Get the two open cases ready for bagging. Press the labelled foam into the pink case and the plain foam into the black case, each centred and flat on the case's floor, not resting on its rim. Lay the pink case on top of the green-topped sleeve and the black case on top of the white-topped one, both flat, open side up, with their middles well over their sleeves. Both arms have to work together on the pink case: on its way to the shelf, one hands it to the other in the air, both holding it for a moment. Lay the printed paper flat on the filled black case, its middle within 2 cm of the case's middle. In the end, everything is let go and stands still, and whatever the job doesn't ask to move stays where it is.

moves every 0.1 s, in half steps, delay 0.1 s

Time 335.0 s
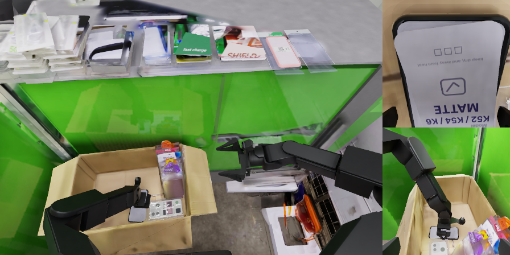C556 R527662327402521499499501600089e625609292 L440779320500600495600500497093e408671289

L502502498
L504506494498502500500
L505510490
L503512492498502500500
L499508492
L496504496
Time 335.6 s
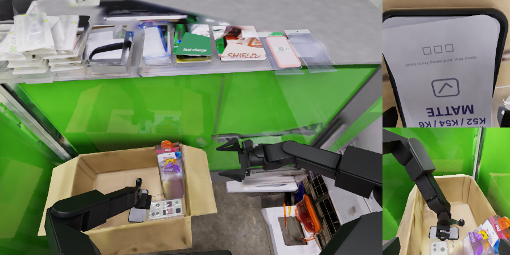C556 R527662327402521499499501600089e625609292 L441781319500600494600499496093e408672289

hold
hold
L498502498498502502492
L498502498498502502492
L500500502500500500484
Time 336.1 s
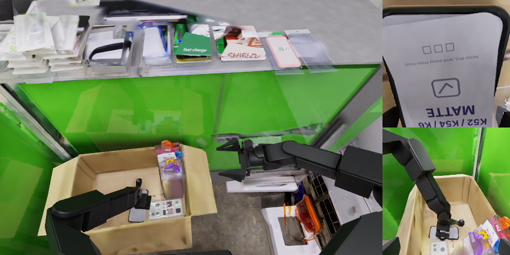C556 R527662327402521499499501600089e625609292 L442781319500600493600499496085e409672289

L498498502502500500484
L496498502500500500484
L496500498500500500484
L496500500500500500492
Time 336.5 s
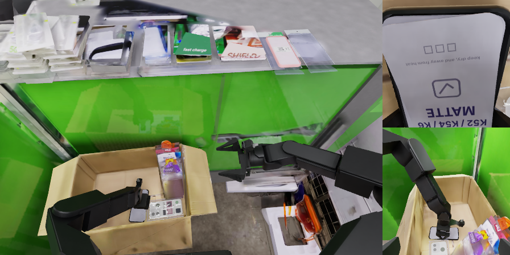C556 R527662327402521499499501600089e625609292 L442781319500600493600499496077e409672289

L496500500500500500492
L496500500500500502492
L494500498
L497472510
L501444522
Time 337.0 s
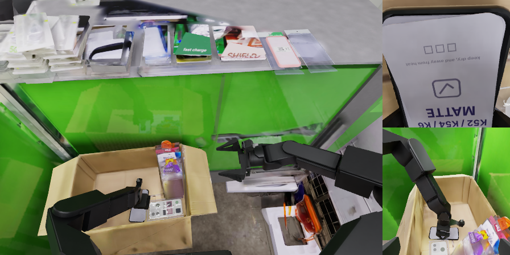C556 R527662327402521499499501600089e625609292 L441781318500600493600500496077e409671289

L500414530502504498490
L503392540506508496490
L483382523504512498490
L474380504502518498490
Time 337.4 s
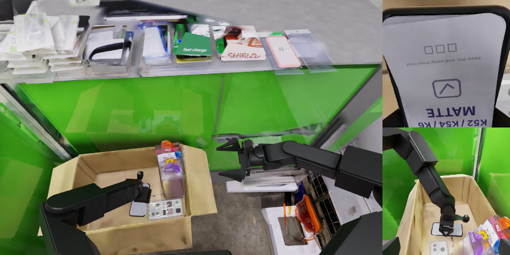C556 R527662327402521499499501600089e625609292 L443767323501600492600499493077e406663290

L470376494502522500490
L471372490502524500490
L473372488504528498490
L471374486504526498490
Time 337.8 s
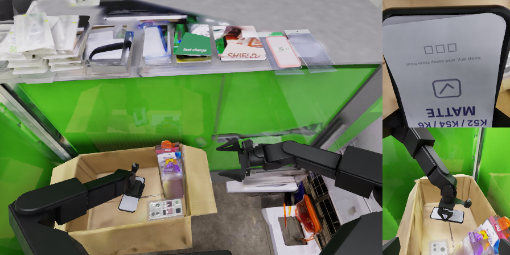C556 R527662327402521499499501600089e625609292 L438744324499600492598499478077e397646286

L473374484502526500490
L479374487502528500490
L499374492504532500490
L510376495504534500490
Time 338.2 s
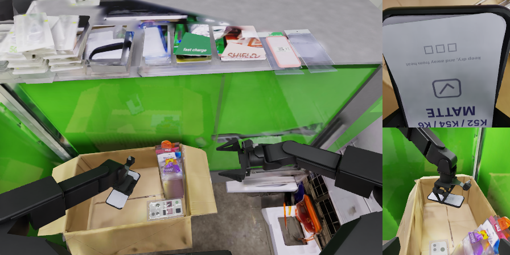C556 R527662327402521499499501600089e625609292 L434720322498600492591499459077e390631278

L536386496504538498490
L548394501506540498490
L568406502504542498490
L582412507504542498490
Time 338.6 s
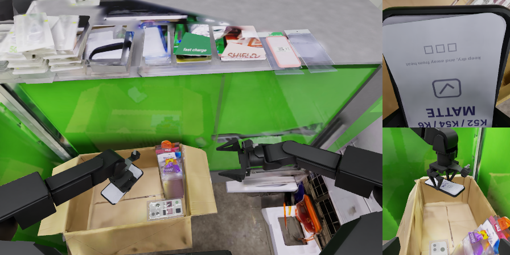C556 R527662327402521499499501600089e625609292 L440699321495600493577499436077e391619277

L602422508504544498490e555436546
L602426508504544498490e563428546
L594428508504544502490
L592438506502542500490
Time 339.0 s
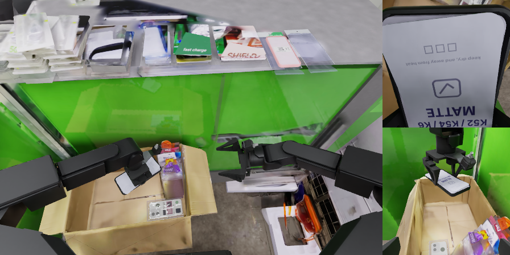C556 R527662327402521499499501600089e625609292 L460685323495600495554498416077e401608284

L590436510502540500490e574434535
L591426518506538498490e584420529
L581426525510536503490
L573442517504530502490
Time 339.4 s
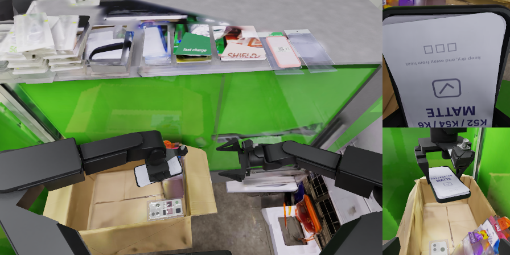C556 R527662327402521499499501600089e625609292 L477674323495600496529498404077e414599291

L565448516502526500490
L563450516502526498490e572444505
L549452517504520498490e566436494
L533456520508514504490
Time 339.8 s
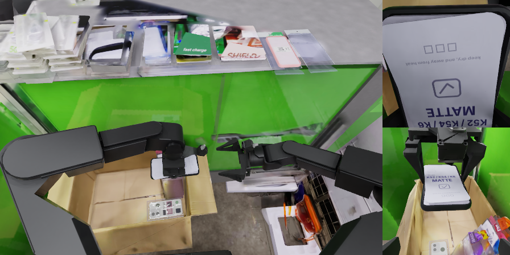C556 R527662327402521499499501600089e625609292 L491667324495600496508496400077e426593295

L525472512504508500490
L521478509502506500490
L512486505e522478493
L506490504e517480491
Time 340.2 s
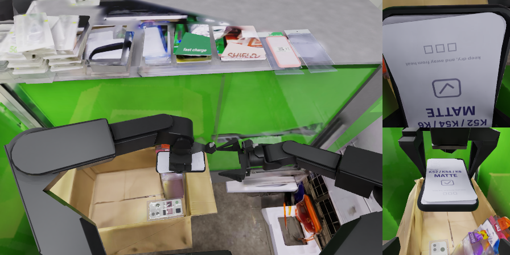C556 R527662327402521499499501600089e625609292 L496662326494600498501498400077e433587295

L496490504
L494492504
L494494504
L494494504
L496492504
L496492504
L496492504
L496494502
L496494502
L496494502
L496494502
L496494502
L498496502
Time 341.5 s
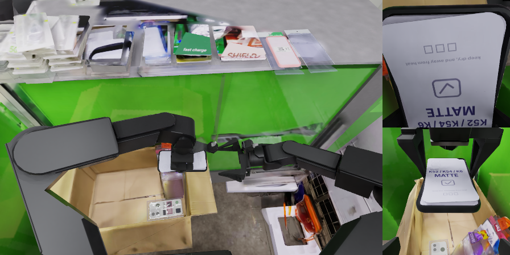C556 R527662327402521499499501600089e625609292 L496662326494600498501498400077e435585294

hold
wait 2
R476502502500500496510
R454502505499500492510
R456500497498496494506
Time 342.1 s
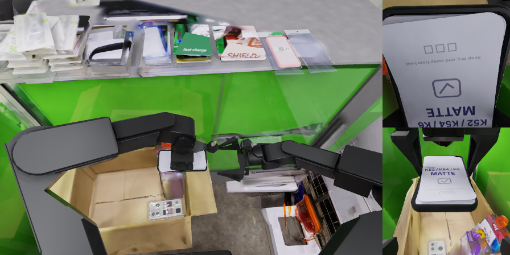C556 R524662328403523500500501600095e623608293 L496661326494600499501499400077e435585294

R464498496
R472500500
R470500496e471486516
R473500490e473484514
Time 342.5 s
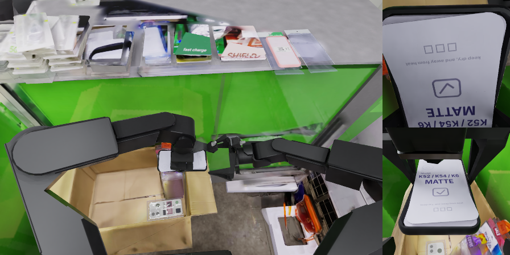C556 R517662329403524500500501600098e618606297 L496661327494600499501499400077e435585294

R481504491
R488506493
R486506493
R484506493
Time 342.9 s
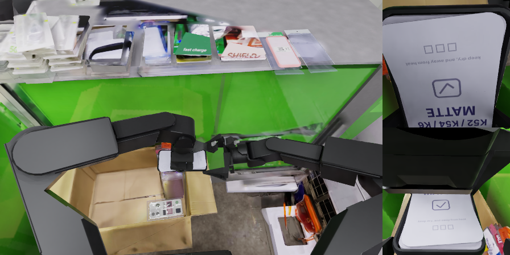C556 R514661329403524499499500600098e614604299 L496661327494600499501499400077e435585294

R483508491
R487506491
R493506492e486492505
R497506492e490492503
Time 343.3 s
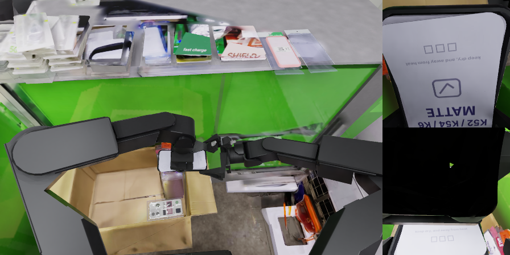C556 R511661329403524499499500600098e612604301 L496661327494600499501499400077e435585294

R498508494
R500502496
R500502496
R500502494
R502502496
R502502494
R500502496
R500504496
R502504494
R502504494
R500504494
R500504494
R502504494
R502504494
R502504494
R502504496
R502504496
R500502496
hold
R500502496
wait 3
R502502498498500500494
R500500498498500500494
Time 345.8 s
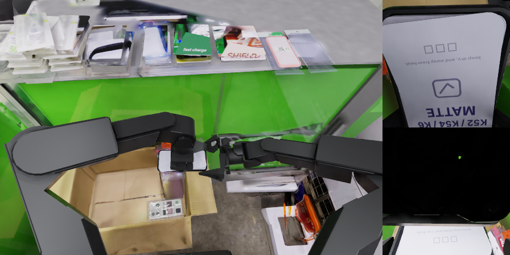C556 R511662328403525499499501600097e610603301 L496661327494600499501499400077e435585294

R500500498500500500488
R500500498500500500488
R500500498500500498488
R502500502500502498488
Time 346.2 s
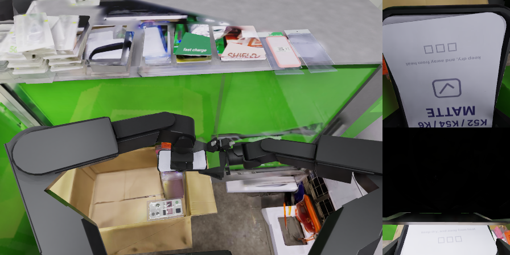C556 R510662328403524498498502600081e610603301 L496661327494600499501499400077e435585294

R502498506502502500488
R502500506502502500488
R502500506502502500494
R502500506500502500494
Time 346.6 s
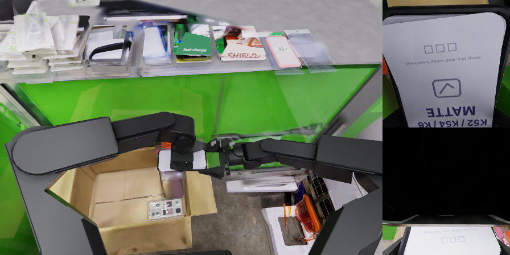C556 R510662327403525498498502600077e610603301 L496661327494600499501499400077e435585294

R502500506500502500494
R502500506502502500504
R502500506
R502500506
R502500506
R502500506
R502500506
R502500506
R502500504
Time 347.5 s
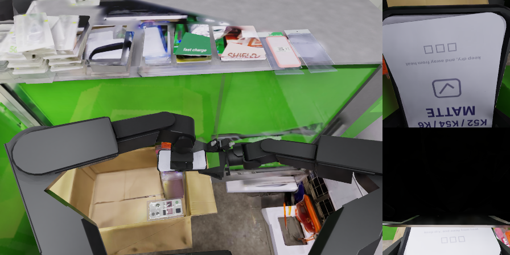C556 R510662327403525498499502600077e610603301 L496661327494600499501499400077e435585294

hold
hold
L500500500500500500524
L500500500500500500524
L500500500500500500518
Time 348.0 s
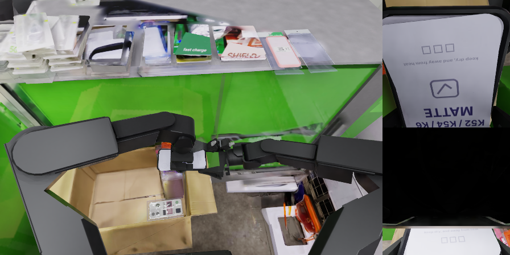C556 R510662328403525499500501600077e610603301 L496661327494600499501499400090e435585294

hold
hold
hold
hold
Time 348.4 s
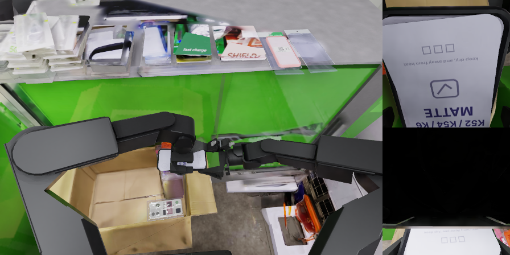C556 R510662328403525499499502600077e610603301 L496661327494600499501499400099e434584293

L480480499
L460462499
R522500501 L440452504
R542500499 L426458505e449476455
R552500503 L432468504e458480459
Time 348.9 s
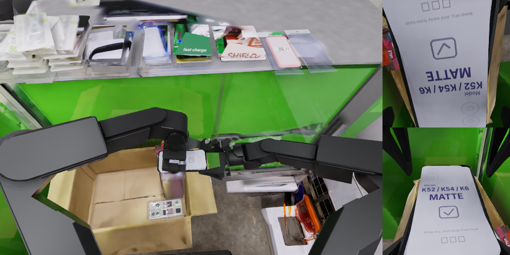C556 R511662326403525497497502600077e611603300 L489655326494600498499498400099e430583290

R561492510500506500500 L428476503
R564484508502506500500 L426482501
R567480510504508500500 L420484503
R565466510502516500500 L436486504
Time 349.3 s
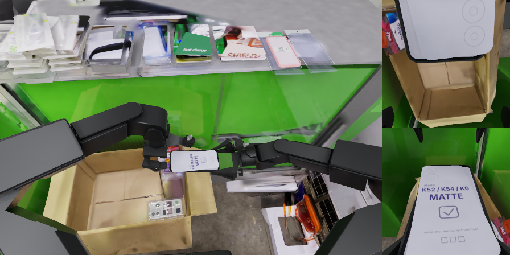C556 R524661327403524499499503600077e620603293 L474651326494600498499498400099e421581283

R559452512502522500500 L451488507
R554438503504520502500 L459490507e485494479
R545438493502518502500 L469492508e493490484
R542440495500522504500 L481492509
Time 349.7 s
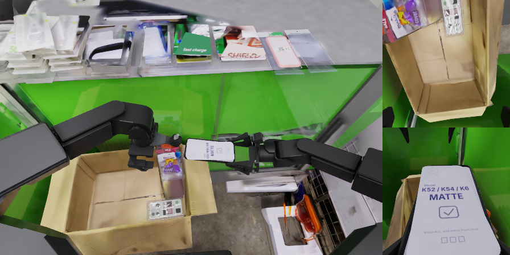C556 R534653331404525513513501599077e629600282 L468649325493600498499498400099e416581279

R540434495502522504500 L492496507
R525456490502512502500 L492498507
R525456490502512502500 L492498505
R532454494498518502500 L492498505
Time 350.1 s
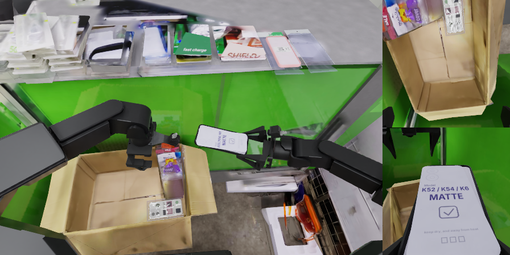C556 R541642332407524526527500596077e636599270 L468649326493600498499498400099e416580279

R542432497504522504500 L492498505
R526454494504514502500 L492498505
R525462492502510502500 L492498505
R534458496498516502500 L494498506
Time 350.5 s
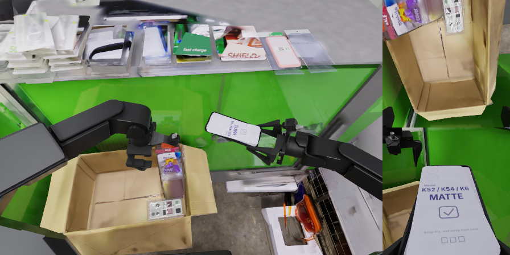C556 R548633334411524539540500592077e641599261 L467649326493600498500498400099e416580278

R550438505502522504500 L494498504
R530456498504512504500 L496498504
R530464500502510502500
R544462507500516500500
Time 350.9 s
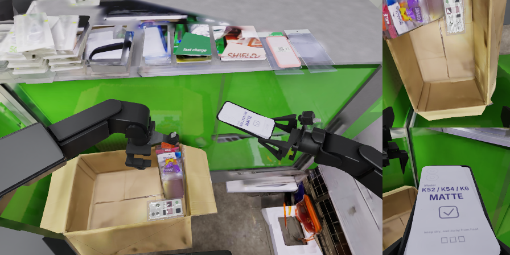C556 R556625335416525549550501586077e644601252 L467649326494600498500498400099e416580278

R557440512506520504500
R540458509504514504500
R543464513504514502500
R551462515502514502500
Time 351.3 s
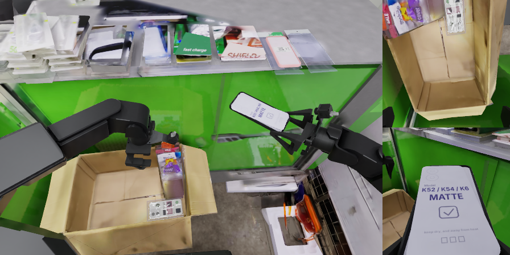C556 R564618337421524557558500581077e646603247 L467649326494600498501498400099e416580278

R567444522504518506500
R549458517504514504500
R547460515506512502500e509520487
R555460516504512502500
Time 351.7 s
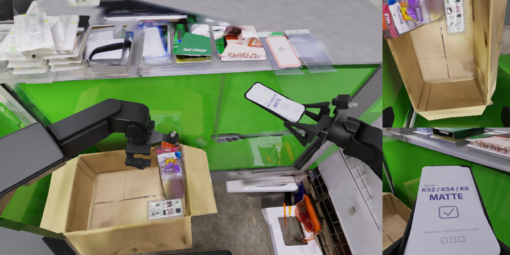C556 R573612340427524564566500575077e648605244 L467649326494600498501498400099e416580278

R571452525504516504500
R553476519500514504500
R549470517502512504500
R555462516504512502500
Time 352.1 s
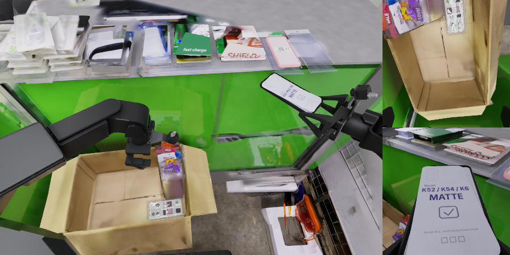C556 R583608345433525570572500569077e649607243 L467649326494600498501498400099e416580278

R573448523506516504500
R551460515506510502500
R549462513506510502500
R555460516504512502500
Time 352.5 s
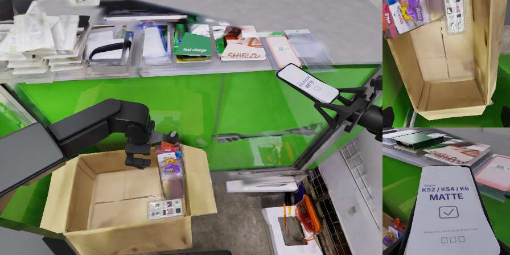C556 R593603348438524575577500564077e649607242 L467649326494600498501499400099e416580278

R559454518504514502500
R557454518504514502500
R547458513504510502500
R537460512506508500500
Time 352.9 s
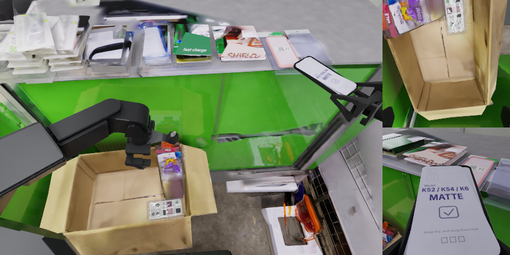C556 R606599353445524580583502556077e649607242 L467649326494600499501499400099e416580278

R518466505506506500500
R514470503504504498500
R512470503504502498500
R518468505504504500500
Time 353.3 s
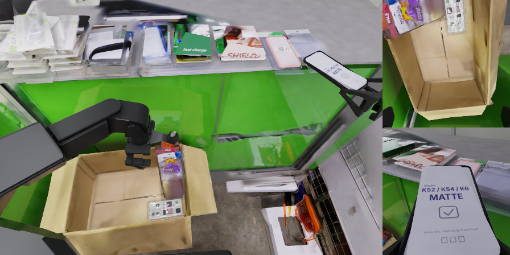C556 R610596354448523582584502553077e648606242 L467649326494600499501499400099e416580278

R514472505504504500500
R508476503
R506478500504502498500
R506478502
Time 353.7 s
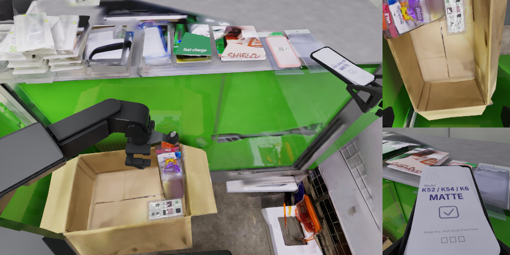C556 R614594355450523584586501551077e648605242 L467649326494600499501499400099e416580278

R506478502502502498500
R506478502
R500482500
R496484498
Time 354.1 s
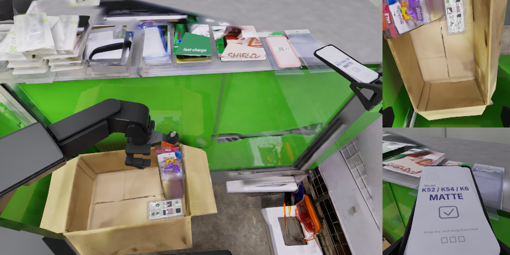C556 R616593356451523584587501550077e647604243 L467649326494600499501499400099e416580278

R494486498
R494484498
R494486498
R494484498
R492486497
R492486497
R492486497
R492486497
R492486497
R494488498
R496492498
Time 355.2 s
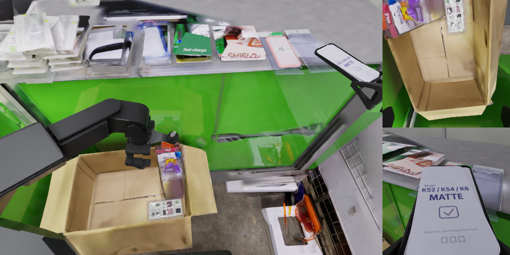C556 R615592356451523584587500550077e647604243 L467649326494600499501499400099e416580278

R498494498
R498494498
R498494498
R498494498
R498496498
hold
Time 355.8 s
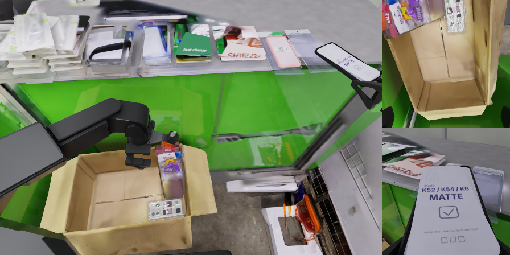C556 R615591356451522584587500550077e647603243 L467649326494600499501499400099e416580278

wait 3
R498504524500508500500
R499510550500514500500
R492524570496516498500
R497544584492520497500
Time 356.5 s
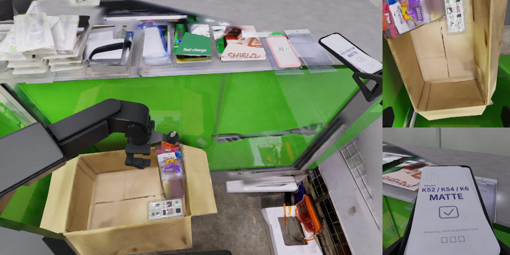C556 R614587360456518588589500545077e645600245 L467649326494600499501499400099e416580278

R507550581492520497500
R509552579492520497500
R509548581492522497500
R507548581492522497500
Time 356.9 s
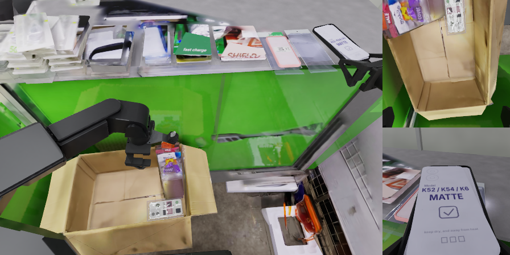C556 R614590375468517593595500532077e640593254 L467649326494600499501499400099e416580278

R505548580492520497500
R507548581492520497500
R511548579492522497500
R510556569494518498500e472508562
